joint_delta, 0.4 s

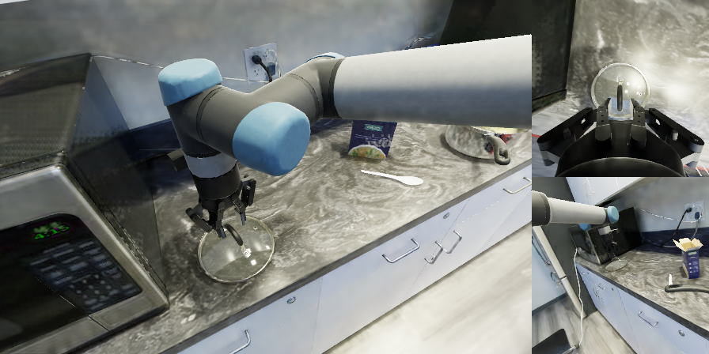R joints -158 -46 60 -104 -90 10, 669 411 88, 0 0 -100, 20 -98 0, 38. Camera 341 467 492, 68 -30 -67, -47 -88 -8

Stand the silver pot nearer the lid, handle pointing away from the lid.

R500489481526500500499
